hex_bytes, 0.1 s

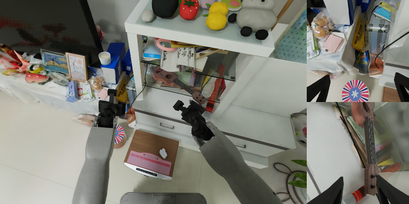R 180 664 400, -6 50 87, 54 -71 45, 45. L -215 714 440, -7 61 79, 99 15 -3, 89. Base. Camera 1290, 0 85 53, 100 0 0

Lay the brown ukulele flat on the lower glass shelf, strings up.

done
